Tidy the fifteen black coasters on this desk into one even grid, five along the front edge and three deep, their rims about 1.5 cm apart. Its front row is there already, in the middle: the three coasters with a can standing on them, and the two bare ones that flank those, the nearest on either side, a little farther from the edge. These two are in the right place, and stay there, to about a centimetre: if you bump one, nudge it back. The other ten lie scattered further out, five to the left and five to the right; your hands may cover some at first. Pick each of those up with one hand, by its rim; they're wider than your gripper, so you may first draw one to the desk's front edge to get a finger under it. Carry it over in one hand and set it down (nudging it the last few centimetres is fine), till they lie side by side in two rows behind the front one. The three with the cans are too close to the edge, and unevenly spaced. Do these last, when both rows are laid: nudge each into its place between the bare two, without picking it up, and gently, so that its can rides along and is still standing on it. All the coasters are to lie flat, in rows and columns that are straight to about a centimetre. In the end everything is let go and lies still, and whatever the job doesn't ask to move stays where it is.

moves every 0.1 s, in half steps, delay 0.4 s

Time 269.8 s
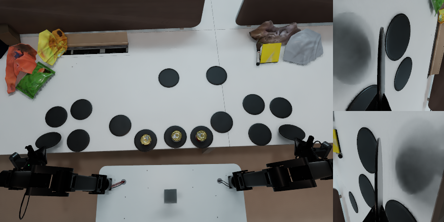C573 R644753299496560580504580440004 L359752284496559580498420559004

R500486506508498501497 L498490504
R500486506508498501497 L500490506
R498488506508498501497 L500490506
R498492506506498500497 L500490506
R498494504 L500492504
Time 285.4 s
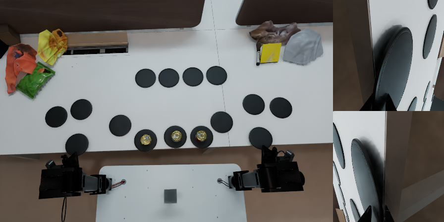C573 R614772288488555583508584446011 L388771276497555584500416555011

R475426544496502506500 L519426547496498494500
R472432552499504508500 L520432558503496492500
R484460533502504506500 L511458537504496494500
R501482514502506504497 L499478516504496496497
R504496502 L498492504
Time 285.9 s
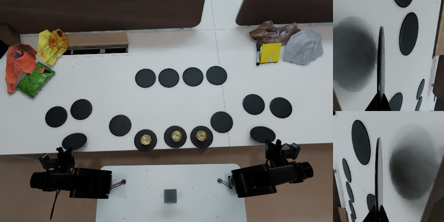C573 R611754295488558580511581443004 L389754283498558581502419558004

R504494502 L498492504
R502494502 L498492504
R502494502 L498492504
R502494504 L498492504
R502494504 L500494504
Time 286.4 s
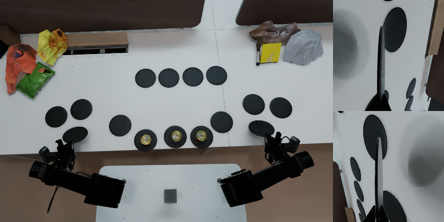C573 R609750299487559580507581442004 L391750287498558581498419558004

R502496502 L500496502
hold
hold
hold
hold
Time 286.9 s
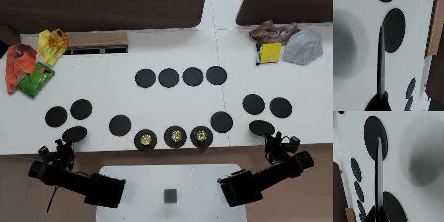C573 R609750299488558580507581442004 L390750287498558582499418558004

hold
hold
R487498515502498498497 L503498516
R474496530502496500497 L506496531
R441494560500492502497 L509494567
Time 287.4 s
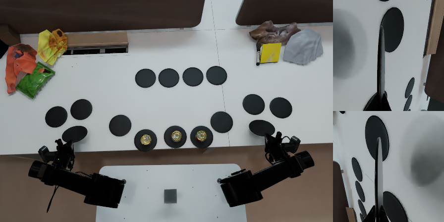C573 R609750299487558581507582443004 L391749287498557582499418557004

R418496582496492502497 L513496593498494500497
R399496595498494502497 L518494616500492500497
R395496597498498502497 L519494622500488500497
R389498592498500502497 L525496622500488500497
R385498588500500500497 L527490624502486502497
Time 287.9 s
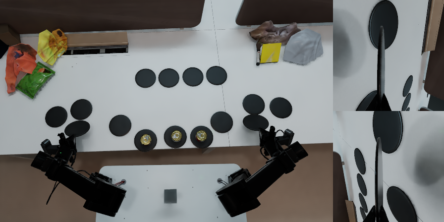C573 R597748310479556580515583445004 L395748299502557582502418557004

R380496581502500500497 L533492623504488502497
R376492577506498500497 L537494619504488502497
R371494567506498500497 L546496616504490502497
R365496560506496498497 L550496614506490502497
R362500550506496500497 L556500610506490502497
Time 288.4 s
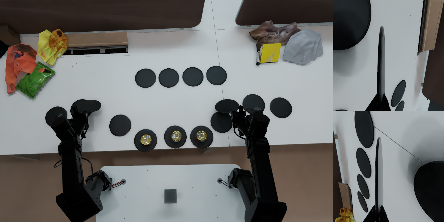C573 R565750329468559574521580445004 L405749328503559581501419559004

R360504544506496500497 L560504609506490502497
R363510532506498500497 L563510601506490502497
R366514524506498500497 L563516593504490502497
R393522516 L551524574504490502497
R417526512504504500497 L538528557504490500497
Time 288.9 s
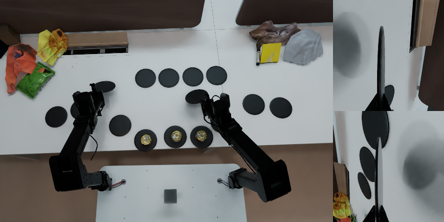C573 R529752340459559569529580448004 L421751354503559581501419559004

R455522513504508500497 L515522535504490502497
R479516513506508502497 L505514520506492502497
R499508514506510500497 L493504512506492502497
R505506510504510500497 L492504505504492502497
R510504507502508498516 L492502501504492502517
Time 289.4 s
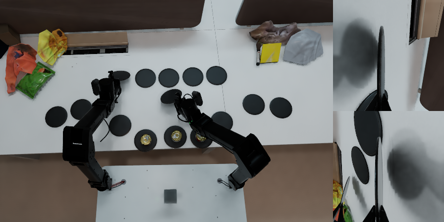C573 R503759341455560566532580450004 L435760369502560580501420560004

R512502505502508498516 L490500501502494502517
R512502505502508498512 L490500501502494502512
R512500505502508498500 L492498501502494502500
R512500507502508498500 L492496501502494502500
R508498505 L492496501502494502500
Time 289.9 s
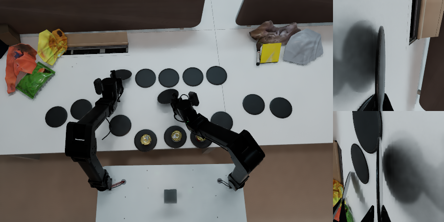C573 R501760342455558568530582451017 L436761371502558581500419558018

R504498502 L496498500
R502500502502502500522 L498500500502498500521
R502502502502500500522 L500502500500500500521
R500506502500500500533 L500506500500500500533
R500510500500500500522 L500508500500500500523
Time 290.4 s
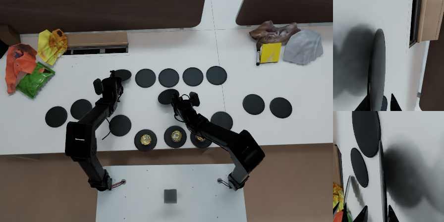C573 R503761343457558569530581450018 L434760371499558582500418558019

R502512498500500500533 L500510498500500500533
R502510498500500500523 L500512496500500500522
R502508496500500500518 L501510492500500500517
R505508492500500500507 L499508490498500500507
R509506485 L501504482
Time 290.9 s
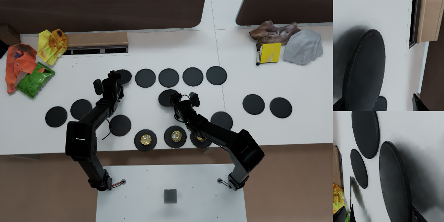C573 R503762342457557570529582451069 L434761371499557582499418557071

R511500481 L502500476
R514490479 L502492474
R514486479 L500484474
R514480479 L500476474
R512474479 L500472474
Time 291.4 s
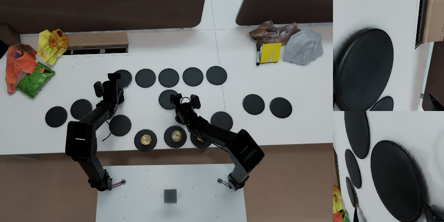C573 R505764340458558569530581450087 L434764367499559581499419559087

R509484487 L501482484
R505496492 L499498490
R504506496 L500504494
R502504496 L500504496
hold
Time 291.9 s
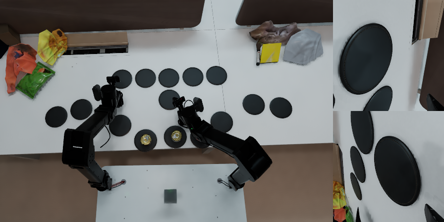C573 R507759336457556571529583452087 L435759363499556583499417556087

hold
hold
hold
hold
hold
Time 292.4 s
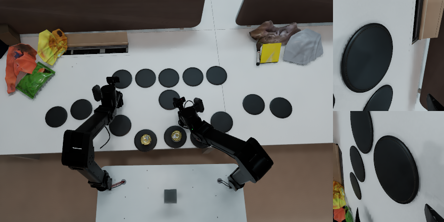C573 R507760335457557570529582451087 L435759362499557582499418557087

R517494509496508502500 L488492499498494498500
R533488518492514505500 L478488498496488494500
R575478542483532513495 L448480496489474483495
R606474558474546520495 L422474492484464475495
R634480562468558526492 L405480485480456468492
R642492557466560528494 L405492481477454464494
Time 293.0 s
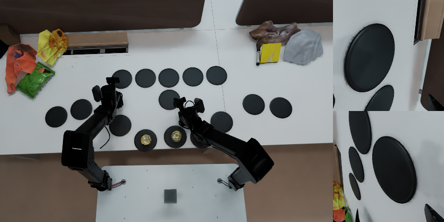C573 R510759336460559570527581448087 L434759361498559581497419559087

R647502549464560527492 L405504477475452462492
R647504543464560529494 L408508475477452462494
R650508535464560529492 L408518469475452462493
R650516529464560529495 L410520467475454462495
R653520521464560529500 L410522465475454462500
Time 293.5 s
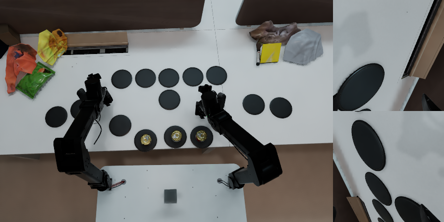C573 R541754350481569570484568429076 L412753359486571569459432561076

R651522515464560529500 L412524464477454462500
R652526507464562529500 L415528462477452462500
R650528501464562531500 L417528460477452460500
R651530491464562531500 L419532456475452460500
R649532485464562531500 L419534452475452460500
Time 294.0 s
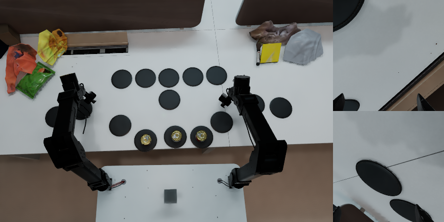C573 R580756359498583555436542435069 L388755353483585549422458546069

R646536477466556530500 L423538450479456464500
R642538472470550528500 L427538451480460466500
R623536469478536520500 L439536457486472475500
R603534469485522515500 L451536462489482481500
R564524477491510509500 L470528474495492488500
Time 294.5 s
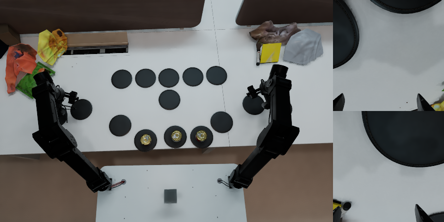C573 R618761360502595532405512470069 L366761344492595529402487517069

R535518485495502508500 L485520485499498492500
R510508495498498506500 L496510494500500494500
R500506498500496506500 L502506498
R494504498 L504506500
R494504498 L504506498
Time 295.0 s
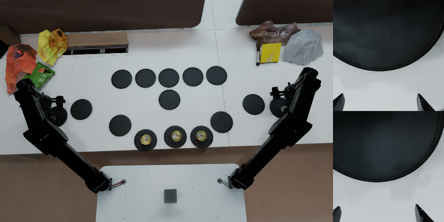C573 R642768354500598521401502489069 L354767337498598521400497501069

R496504496 L504506498
R496504498 L504506500
R496502498 L504506498
L502504498
hold
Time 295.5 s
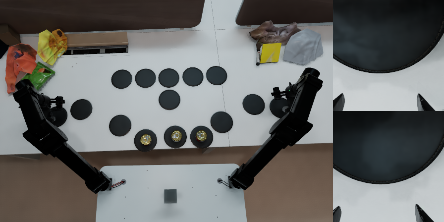C573 R642768355498598521401501487069 L354767337499598521400498502069

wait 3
R500516500 L502514500
R500530500 L500528500
R502530502 L500532502
R504526504 L498526504
R502520504 L498516504
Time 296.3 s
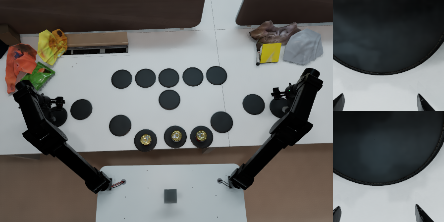C573 R641769354497598521401499487069 L355768337500598521400500502069

R502516502 L498514504
R501510490500496498500 L498508494500506500500
R501506480500492498500 L501504482500510500500
R498504452498472498500 L507502452500530500500
R498504424496454498500 L513504427498546502500
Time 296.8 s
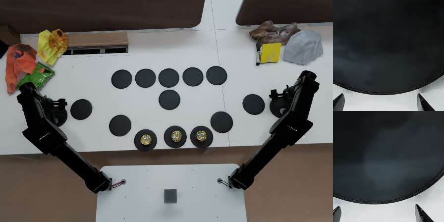C573 R641774354497598521401499487069 L355774336501598521400500502069

R505504406496438496500 L509504408496562502500
R513504401496430496500 L503504404494570504500
R523504403494430496500 L491504401494572504500
R531504404494432494500 L483504401494570504500
R539506411494438494500 L471504406494562504500
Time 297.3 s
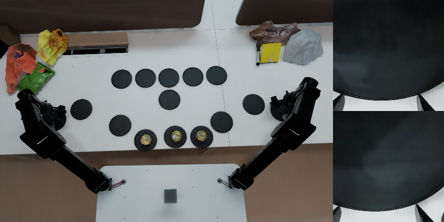C573 R641775344491597522407500463068 L356774327506597523404500527069

R548506413494442494500 L464504411494558506500
R555504428494460496500 L457502427496538504500
R559504440496476498500 L450502438496522504500
R560506448496488498500 L446502444496510504500
R560504450496494498500 L446502448496506502500
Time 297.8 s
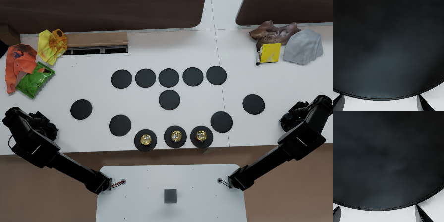C573 R648774324484597516435501424068 L352774306516597517428500569068

R562504450494496498500 L446502448
R562504452494496498500 L448502446
R547506459494498498500 L459502457
R532504468 L470502468
R517504483 L485500483
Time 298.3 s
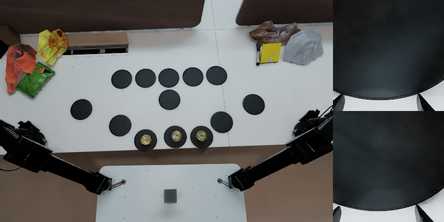C573 R662774313482597515442502418068 L339774294517597516434499575068

R511502489 L493500489
R505496492 L496492494
R505488492 L496486494
R507476486504494494500 L495476488503504508500
R509468483515490491500 L493468481511510513500
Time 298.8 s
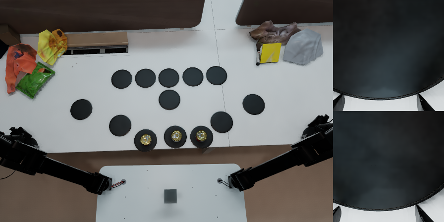C573 R668774308482597514443501418068 L334774289517597516435499576068

R518464469536478479506 L482462467532522526506
R527466462552468470506 L475464458549532538506
R540464451571458459510 L466464445565542549510
R544462445582450452507 L462460443574550556507
R540462447582448450509 L464460445576554560509
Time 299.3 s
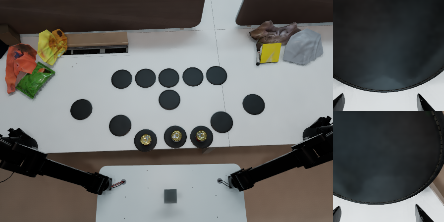C573 R669770304485597521448510415070 L333770285512597522440490579071

R536462452580448450506 L472462448574552560506
R522478472561458460505 L480480468557542546506
R509496485544470473500 L491496481540530531500
R504496500523482484500 L496494500521518518500
R501492508513492493500 L500492506511508509500
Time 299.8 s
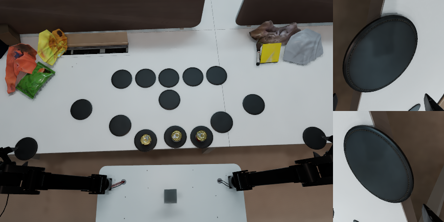C573 R678763289497572570486569429085 L326763269495572570479431569085

R502490506506498496500 L498490506506502504500
R502492504 L498492504
R502492504 L498492504
R500492504 L498492504
R500494504 L498494502
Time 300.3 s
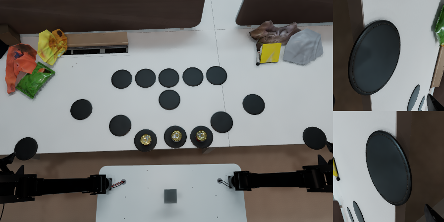C573 R679764287495559581502581441087 L325763267496559581497419559087

R500496502 L498496502
hold
hold
hold
R504526496500500500482 L498526496500500500481
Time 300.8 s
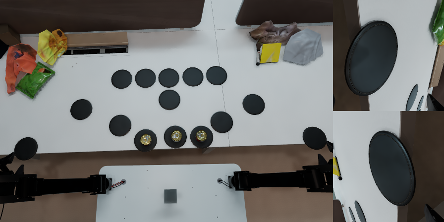C573 R679763287495557582503582443087 L325762267496557582497418557087

R508550495500498500482 L495550492500500500481
R508564499500500500466 L494564498500500500466
R506562506498500500475 L496560504498500502476
R505540520498500500466 L495540520498500502466
R502526532500500502477 L496524532498500500478
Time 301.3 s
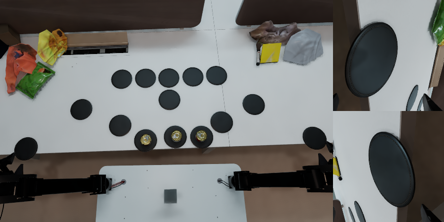C573 R680766287495557582504582443070 L324766267496557582497418557070

R498514526498500502472 L498512528500500500472
R499510516498502502482 L499508516500500498482
R500506504498502502482 L498504504500498500483
R502506498498502502489 L500504500498498500489
R502506498496500502490 L500508498494500500490
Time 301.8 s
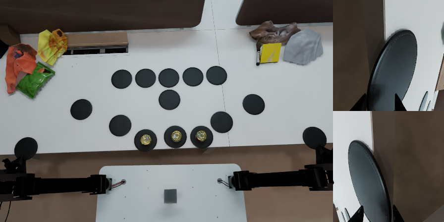C573 R680774291495557582505582443018 L324774271496557582499418557018

R502506498496500502490 L500510496492500499490
R502508498 L500510496492500499490
R500498500 L500498498492500499490
R500486500 L500484500494500500490
R497458508 L502456506
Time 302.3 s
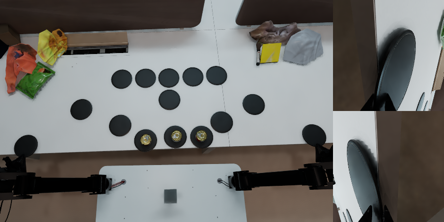C573 R680774292495556583504583444010 L323773272495555584498416555011

R497432516 L503432516
R494410532 L504412532
R489406541500502500493 L509406543500500498493
R480418549500502502495 L514418551
R476430554 L520430558
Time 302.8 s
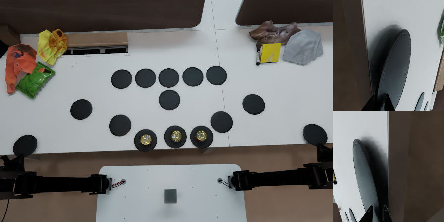C573 R680767293495557582503582443007 L323767273495558582498418558008

R486458533 L513458537504498496500
R495480512 L505480516506498498500
R502496498 L500494500
R502496498 L498494502
R502496500 L498492502
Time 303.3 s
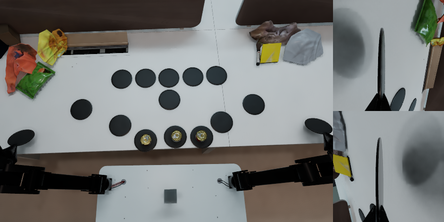C573 R676750305494557582504582443004 L326750284496559581499419559004

R502496500 L500492502
R502496500 L500492504
R502496500 L500494504
R500496500 L500496502
R500496500
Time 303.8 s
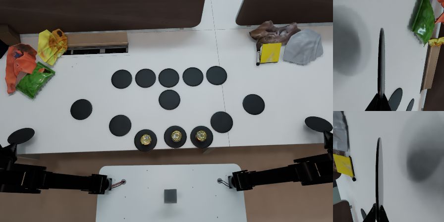C573 R676750304495558582503582443004 L326750284495559581498419559004

hold
hold
hold
R485496513500498500497 L513498515
R470496526500496500497 L526498532500504500497
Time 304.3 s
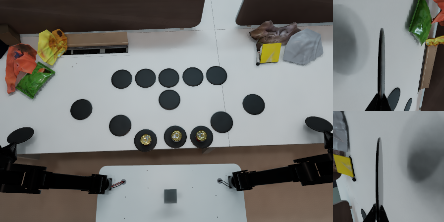C573 R676750304495557582503582443004 L326750284496557582498418557004

R434496557500490500497 L561494569500508500497
R404498581500488500497 L587492595500510500497
R381496592500486500497 L608492608498510500497
R375496589500486500497 L613494606498508502497
R372500581498488500497 L619498599498508502497
R368502577498488500497 L622498593498508502497
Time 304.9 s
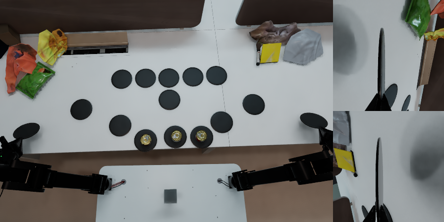C573 R665749313490557582506582443004 L337749295500556583500417556004

R365502570498488500497 L626500587498506502497
R363502564500488498497 L628500582498506502497
R360502556500490498497 L633500576498506502497
R358504552500490500497 L635500570500504504497
R358506546498490500497 L640502560500504504497
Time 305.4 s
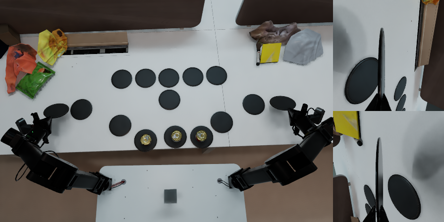C573 R631747332478557579514582445004 L370748319510557582506418556004

R357508540498490500497 L640502556500502502497
R353508531500492498497 L641504548500502502497
R352510525500492498497 L643506543502502502497
R352512519500492498497 L646508533502502502497
R353514513502492500497 L646510529504502502497
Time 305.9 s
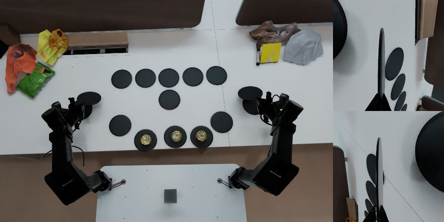C573 R594748343467557575521582447004 L407748334520558579513418556004

R357520504502494500497 L641518520502500502497
R364526500502496500497 L637524514502498500497
R390534498500500498497 L612528508504496500497
R414538498502502498497 L588528508506494500497
R452534502502506498497 L545522509506490502497
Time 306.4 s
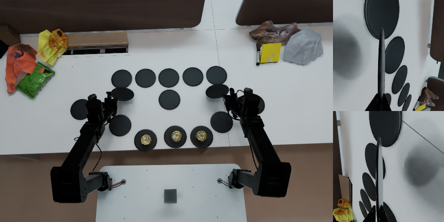C573 R555751345458557570528582450004 L446751339529558576520419555004

R478528504502506498497 L522522508504490502497
R495518508504506498497 L501512510504490502497
R502514506504506498497 L493508508504492502497
R504508506502504498516 L491504507504494502517
R504504506502504498516 L491504507504494502517
